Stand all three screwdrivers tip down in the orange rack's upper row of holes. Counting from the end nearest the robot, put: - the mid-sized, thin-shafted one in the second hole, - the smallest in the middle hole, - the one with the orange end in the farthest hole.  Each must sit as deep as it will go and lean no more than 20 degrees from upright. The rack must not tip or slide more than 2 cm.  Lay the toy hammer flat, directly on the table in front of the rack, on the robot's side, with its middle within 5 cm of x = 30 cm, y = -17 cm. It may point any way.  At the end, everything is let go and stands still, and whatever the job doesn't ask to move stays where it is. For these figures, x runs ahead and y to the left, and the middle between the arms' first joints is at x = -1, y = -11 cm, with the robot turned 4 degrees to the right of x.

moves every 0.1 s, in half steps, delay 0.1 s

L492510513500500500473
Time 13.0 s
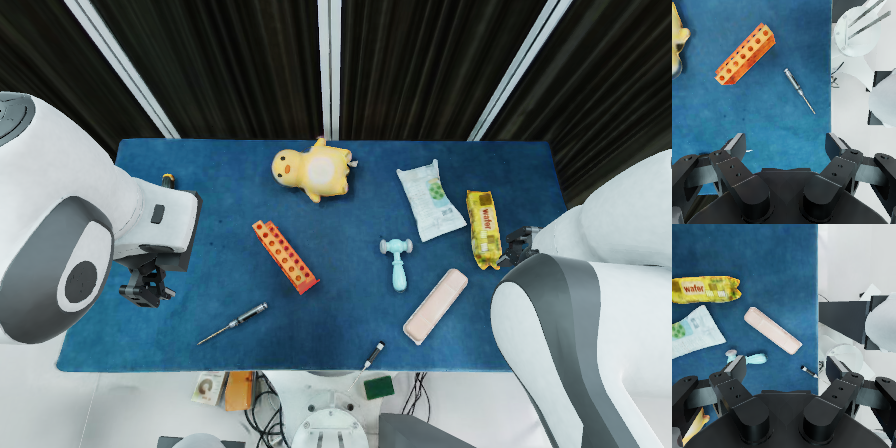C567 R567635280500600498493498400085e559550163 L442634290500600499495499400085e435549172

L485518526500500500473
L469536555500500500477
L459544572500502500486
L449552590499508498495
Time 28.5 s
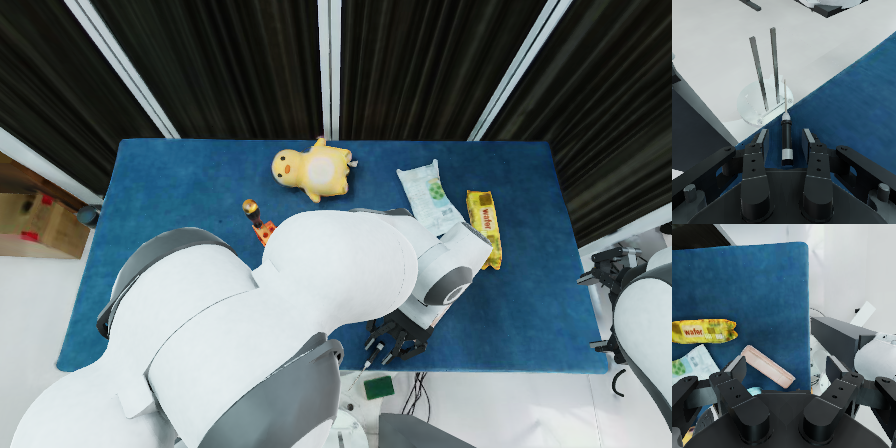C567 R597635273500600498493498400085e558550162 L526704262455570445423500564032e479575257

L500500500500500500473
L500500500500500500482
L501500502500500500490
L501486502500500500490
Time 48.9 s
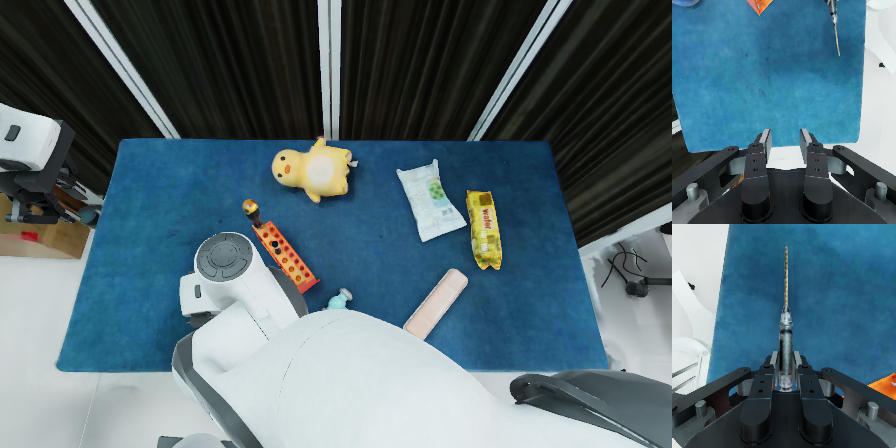C567 R457690282488599497481500598015e532553227 L397634314500600499494499400032e437541205

R502470499502522489490
R500482500501514494490
R501486502502508496490
R502494499
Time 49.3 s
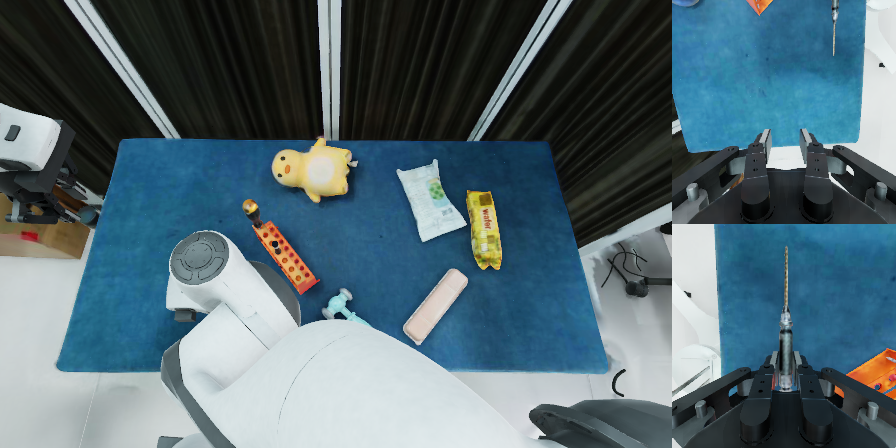C567 R457684282493600500495500600015e533551224 L397634314500600499494499400032e437541205

R502496499
hold
hold
hold
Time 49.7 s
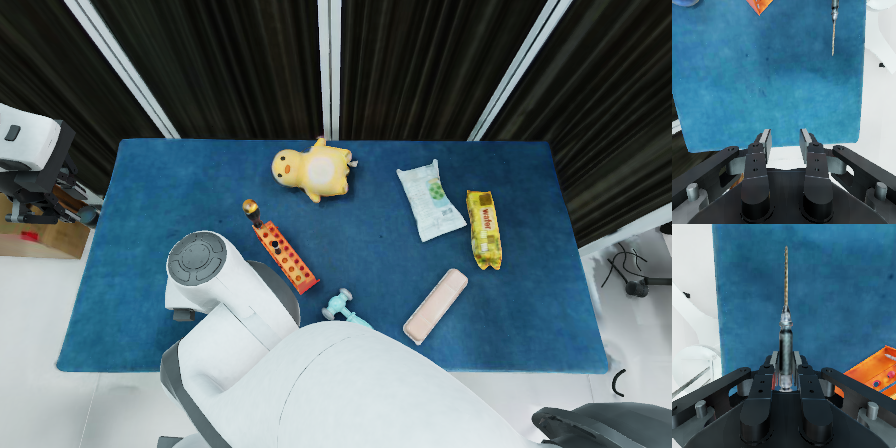C567 R457684282494600500496500600015e533551223 L397634314500600499494499400032e437541205

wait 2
R502490499499508496490
R502482499500516493490
R499464498499528488490
R499454498498538484490
R499442498496548481490
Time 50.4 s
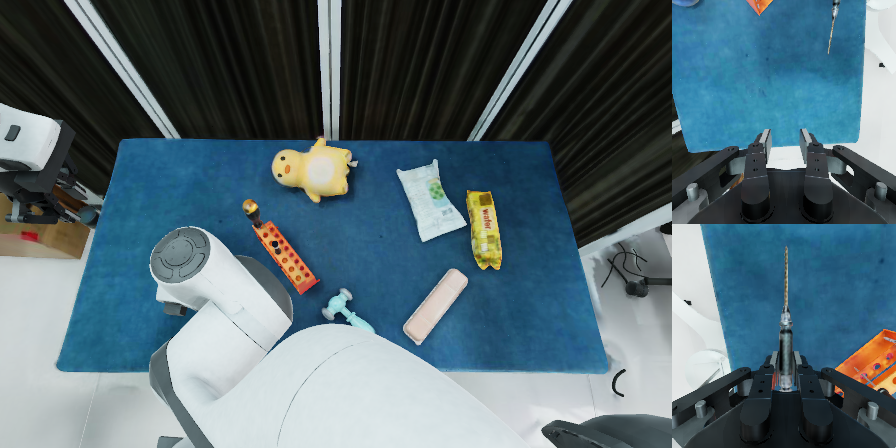C567 R457679282500600500512500599015e534550222 L397634314500600499494499400032e437541205

R499436498495554479490
R499436496492556479490
R498436494490556480490
R494438495488556484490
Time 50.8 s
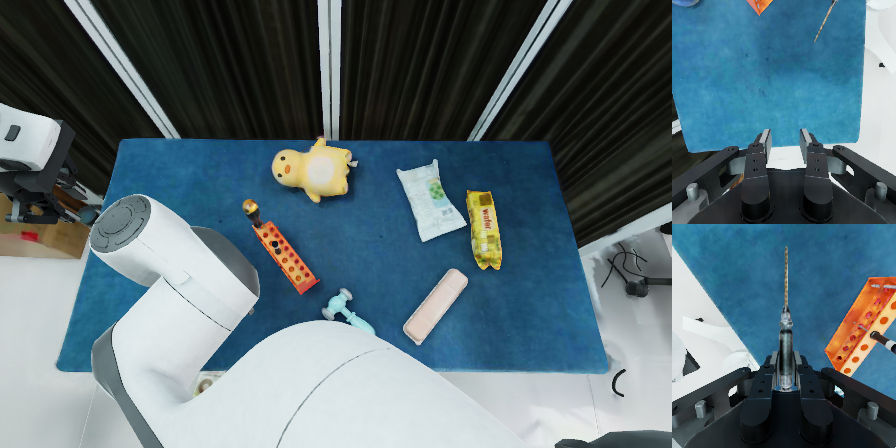C567 R458666281513599492551500586015e534549220 L397634314500600499494499400032e437541205

R495442496487556485490
R499444498483558487490
R500446497482558489490
R504448502481556491490
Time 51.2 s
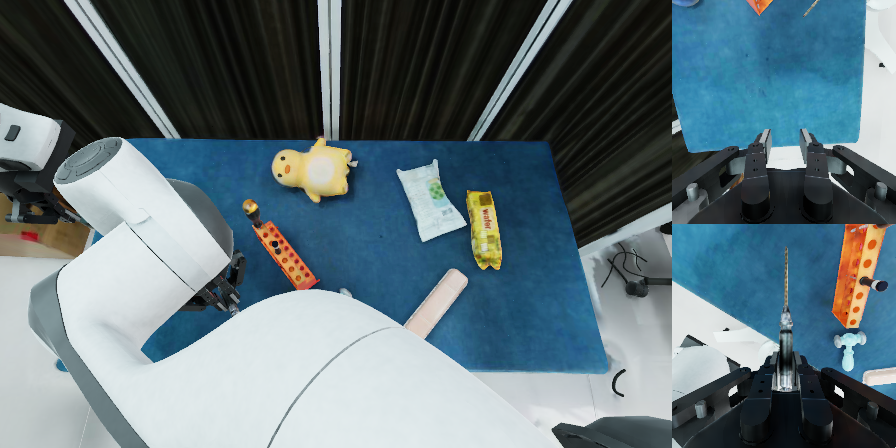C567 R458653280517596476583500556015e533550222 L397634314500600499494499400032e437541205

R505452504480556493490
R509456508478556494490
R514460512476556495490
R516464515474556499490
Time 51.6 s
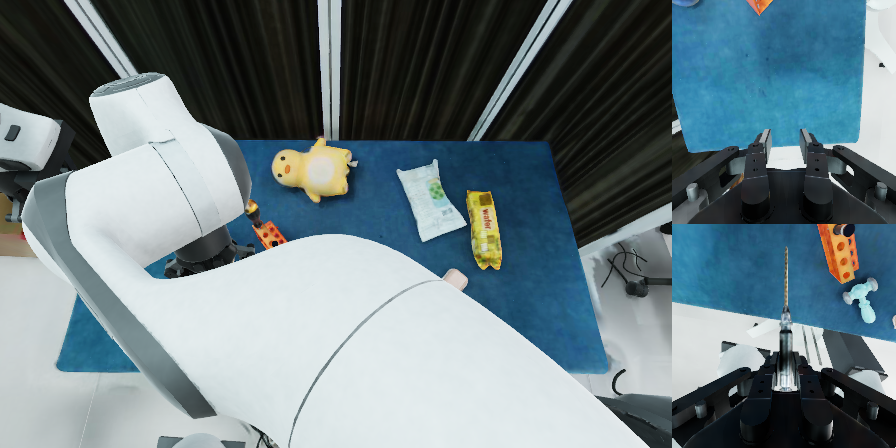C567 R460643281507590456599500517015e535551225 L397634314500600499494499400032e437541205

R520468517474556502490
R525472524474554505490
R528474524473554507490
R529482526474556512490
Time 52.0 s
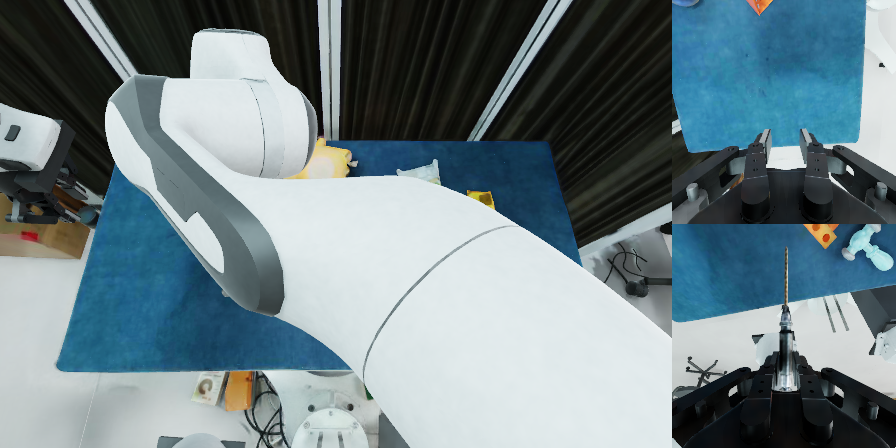C567 R465636286485580442597500475015e539550228 L397634314500600499494499400032e437541205

R530488527475556513490
R531494529477554517490
R529500529477554519490
R529508529478554521490
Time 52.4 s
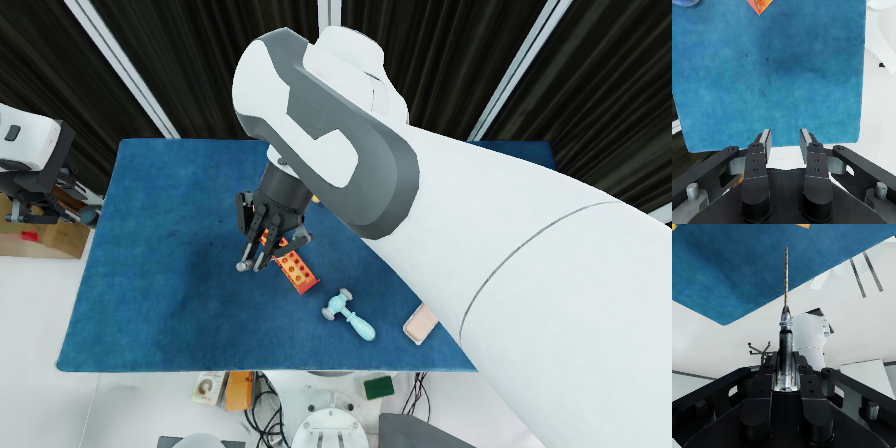C567 R472633292453565441579500438015e546548228 L397634314500600499494499400032e437541205

R530512530481554521490
R523518528485554523490
R521522525486554525490
R516530518489548523490
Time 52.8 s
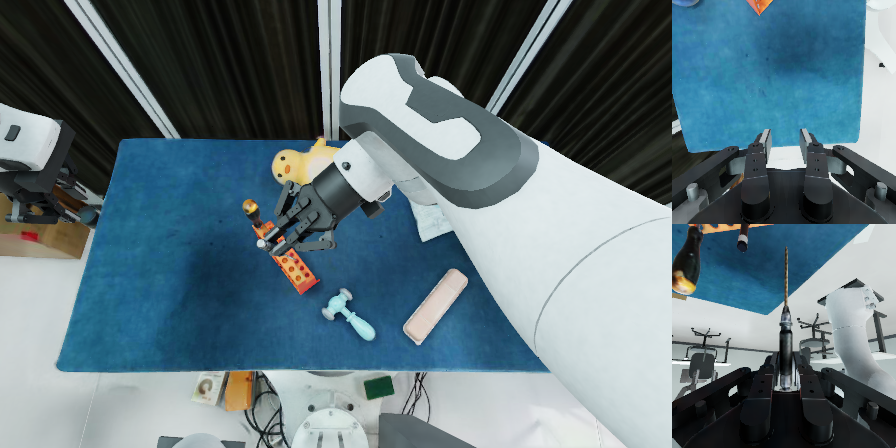C567 R478636299423548458548500412015e553546225 L397634314500600499494499400032e437541205

R512530516494542519490
R504526512497536517490
R504526509499534516490
R505528506499530513490
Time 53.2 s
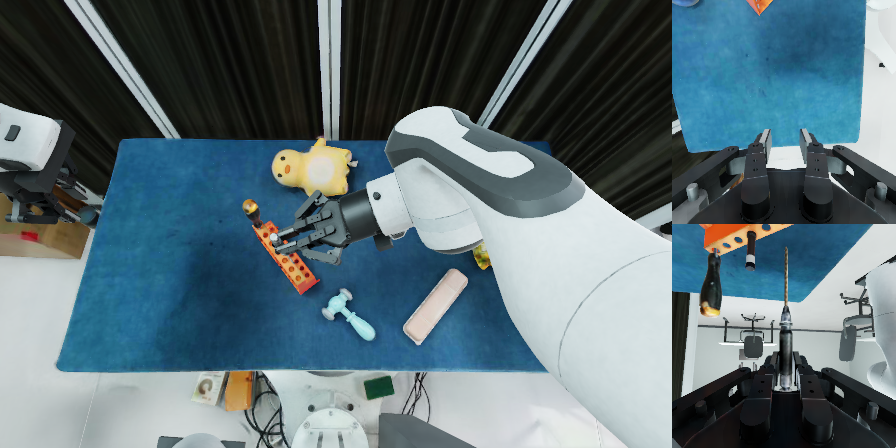C567 R480641302408534481521500402015e556545222 L397634314500600499494499400032e437541205

R504526505498526511490
R500520503499518508490
R500516503502514506490
R501510504501508502490
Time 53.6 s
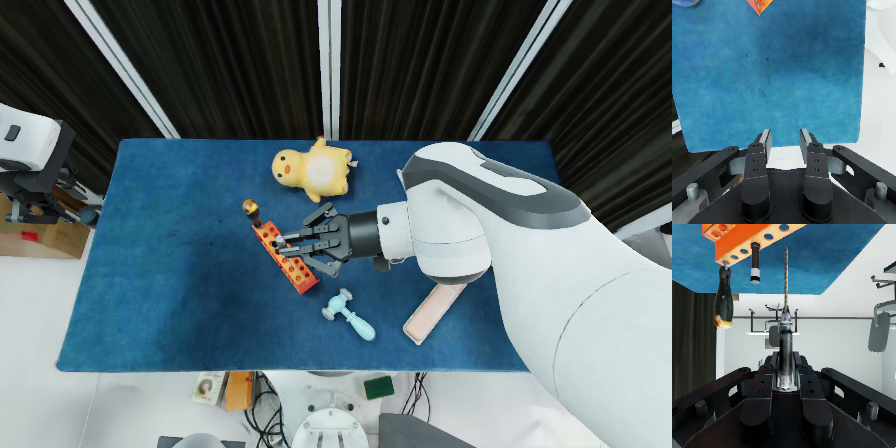C567 R481646302404527494506500400015e556545221 L397634314500600499494499400032e437541205

R500506503
hold
hold
hold
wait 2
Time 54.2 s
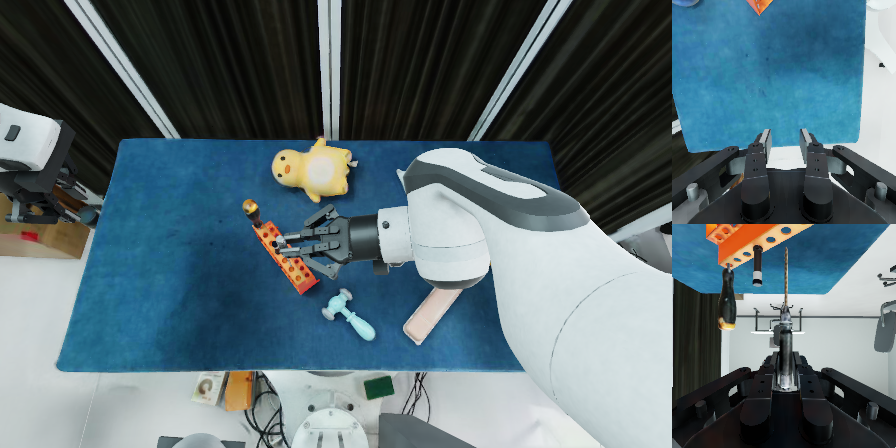C567 R481647303404527498503500400015e556545221 L397634314500600499494499400032e437541205

hold
R498508501
R497516502
R497524502
R498522504
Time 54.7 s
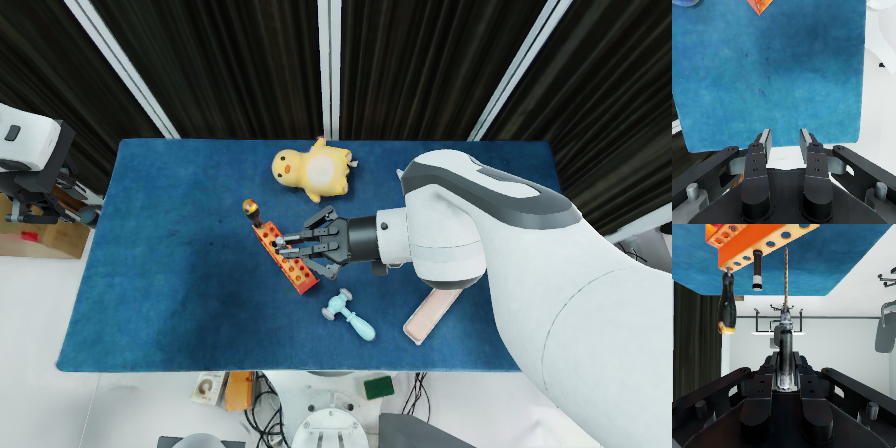C567 R481649303404527498502500400015e555545222 L397634314500600499494499400032e437541205

R500522500
R500522500
R500534500
R501542502
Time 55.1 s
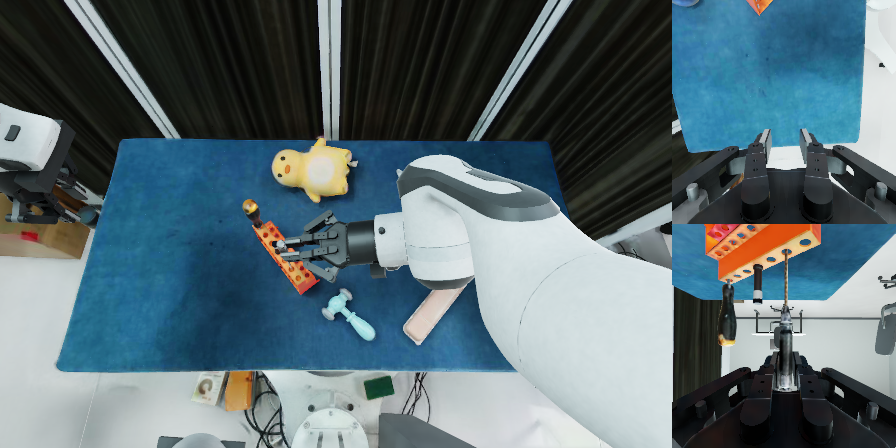C567 R481654303404527498502500400015e553547227 L397634314500600499494499400032e437541205

R501552502
R500554503
R498554501
R498552501
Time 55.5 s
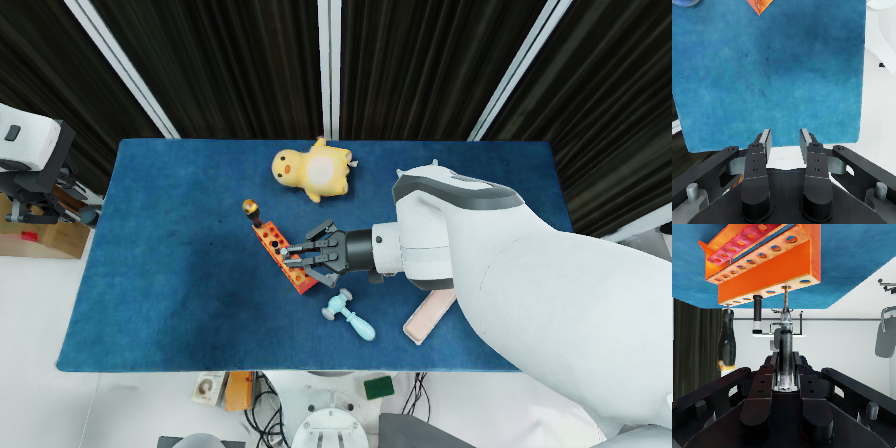C567 R481665303404527498502500400015e549551234 L397634314500600499494499400032e437541205

R501538502
R501526502
R500510503
R500502500
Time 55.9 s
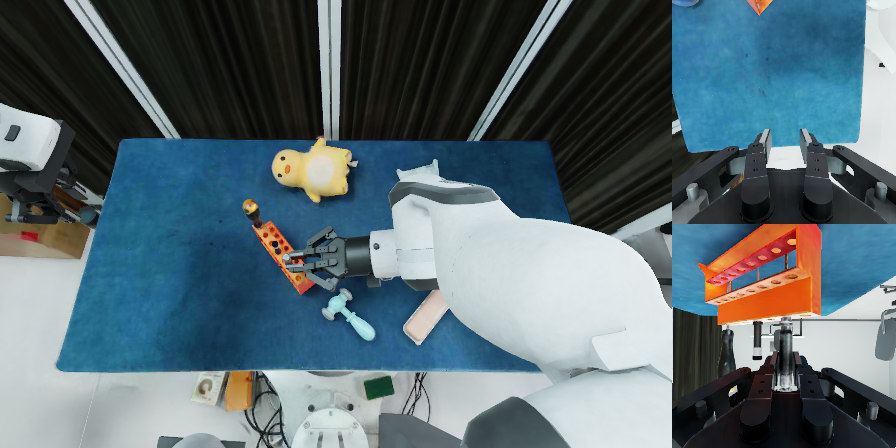C567 R481673303404527498502500400015e546554240 L397634314500600499494499400032e437541205

hold
hold
hold
R500498500501500502520
R500498500501500502520
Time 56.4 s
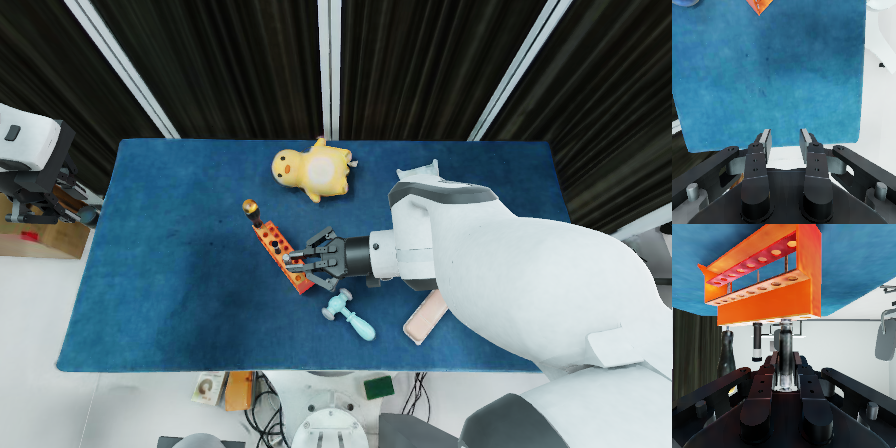C567 R481673303404527498502500400015e546555240 L397634314500600499494499400032e437541205

R502500499500500500520
R502500499500500500512
R517496500
R532492499
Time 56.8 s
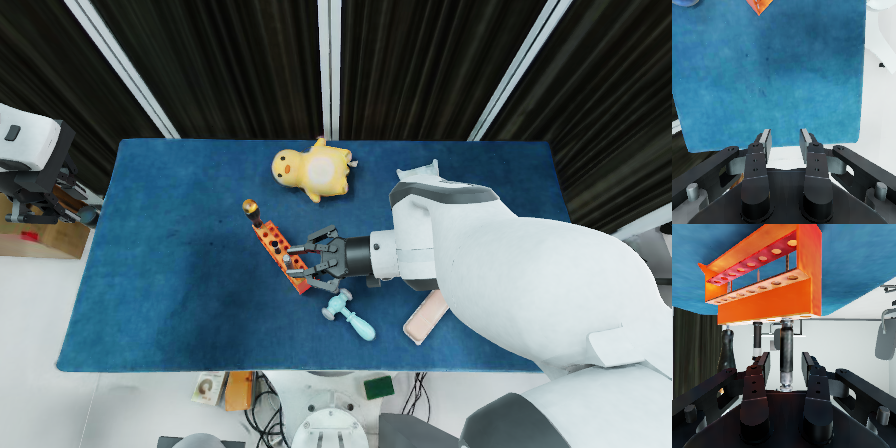C567 R481673303404527498502500400035e547554240 L397634314500600499494499400032e437541205

R557484500
R569478499
R557460500
R538446497
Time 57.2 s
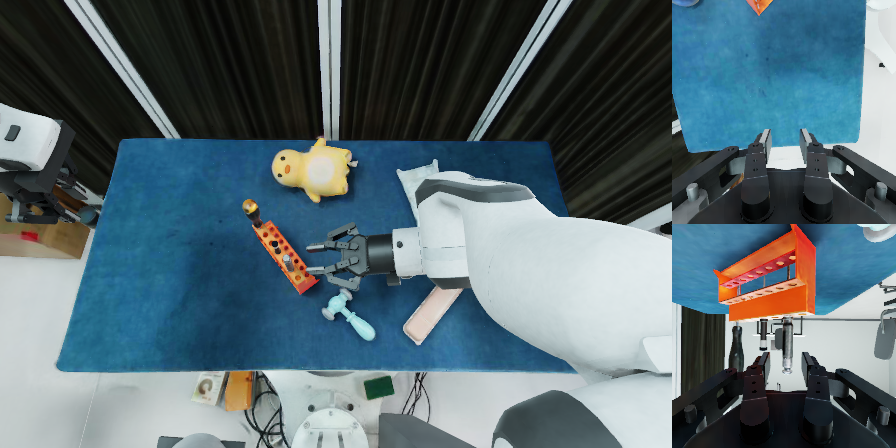C567 R492669304404526499502501400035e551552238 L397634314500600499494499400032e437541205

R516454495
R512472496
R506494498
hold
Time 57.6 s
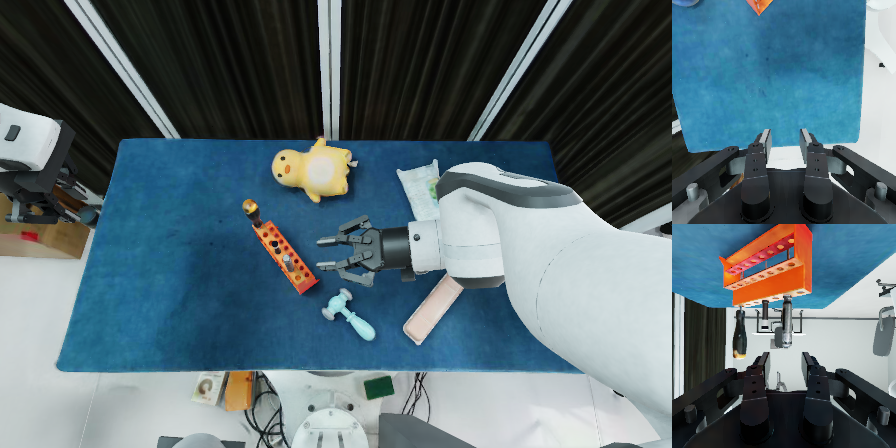C567 R496661303404526498502501400035e555549232 L397634314500600499494499400032e437541205

hold
hold
hold
hold
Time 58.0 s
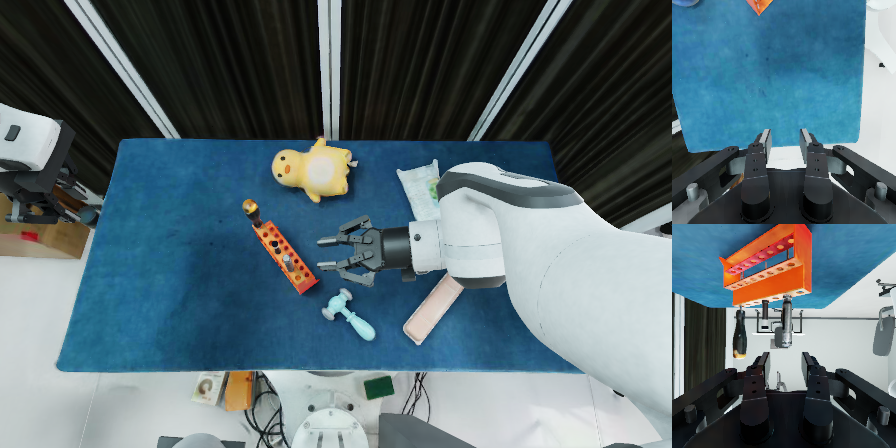C567 R496661303404526498502501400035e555549232 L397634314500600499494499400032e437541205

hold
hold
hold
hold
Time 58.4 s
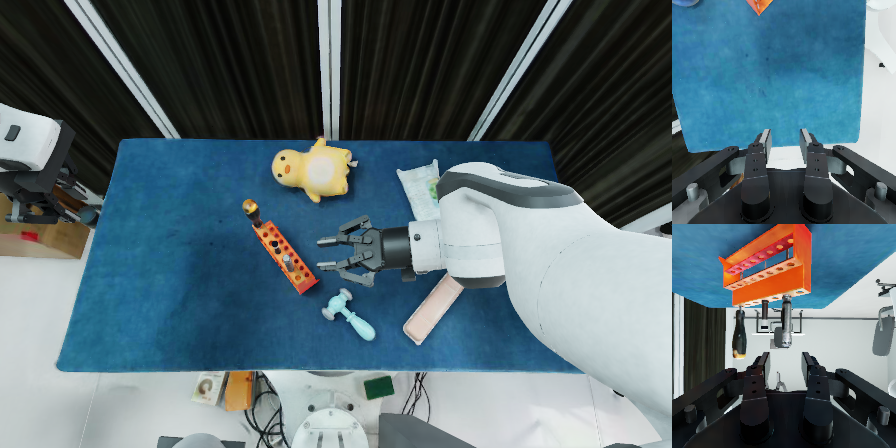C567 R496661303404526498502501400035e555549232 L397634314500600499494499400032e437541205

hold
hold
hold
hold
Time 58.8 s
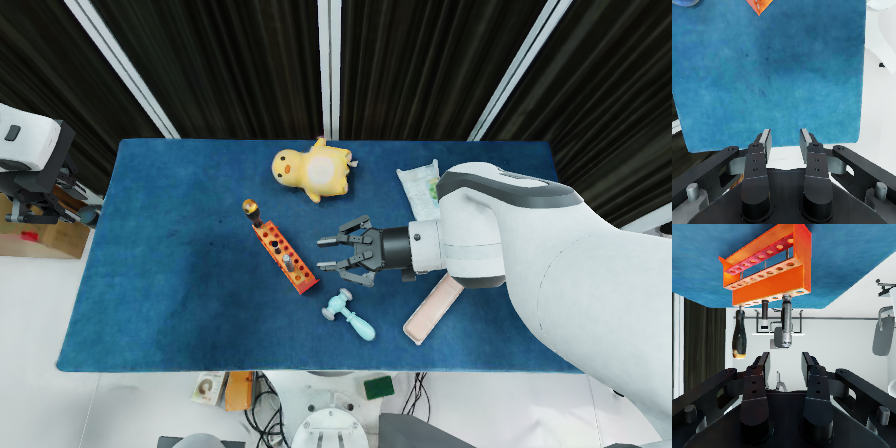C567 R496661303404526498502501400035e555549232 L397634314500600499494499400032e437541205

done
